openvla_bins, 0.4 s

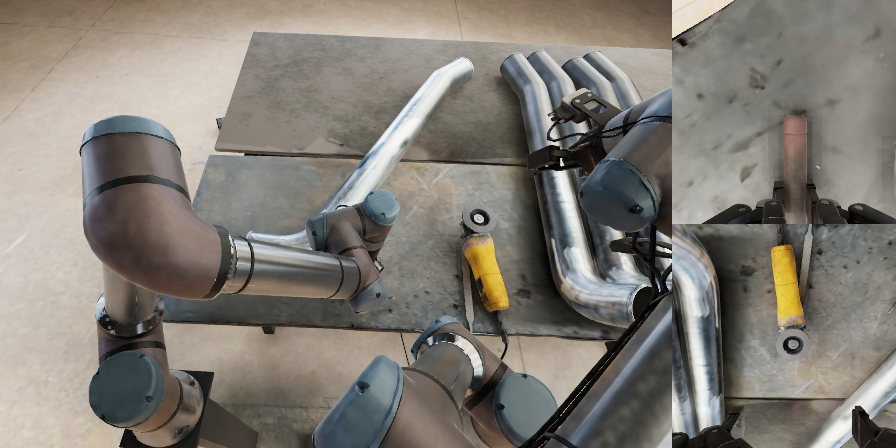R 405 -99 684, 1 10 100, -100 -5 1, 88. L 57 119 1021, -12 51 85, -75 -61 25, 19. Camera 924, 2 -57 -82

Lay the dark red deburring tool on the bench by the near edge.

128 128 128 128 128 128 255 129 125 123 128 128 128 0
